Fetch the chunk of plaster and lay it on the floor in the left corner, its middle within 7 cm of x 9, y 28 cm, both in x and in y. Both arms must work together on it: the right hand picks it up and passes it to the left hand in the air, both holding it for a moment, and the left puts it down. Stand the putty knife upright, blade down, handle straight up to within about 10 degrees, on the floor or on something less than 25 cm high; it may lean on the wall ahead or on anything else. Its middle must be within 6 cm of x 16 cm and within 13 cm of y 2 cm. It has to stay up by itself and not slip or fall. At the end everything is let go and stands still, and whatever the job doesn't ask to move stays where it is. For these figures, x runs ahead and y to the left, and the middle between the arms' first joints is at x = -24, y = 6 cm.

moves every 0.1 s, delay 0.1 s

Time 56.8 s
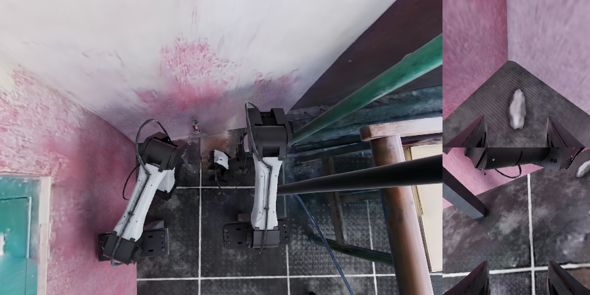C580 R498735263415548476497540592045 L435755282443558558572502569046

hold
hold
hold
hold
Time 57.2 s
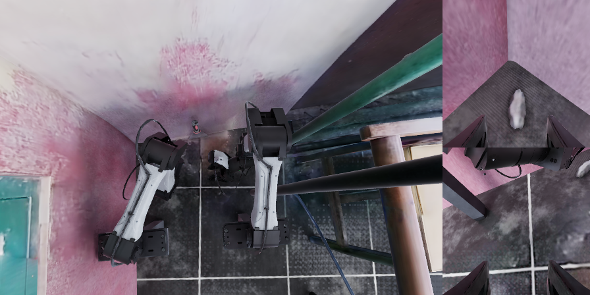C580 R498735263415548476497540592045 L435755282443558558572502569046

done
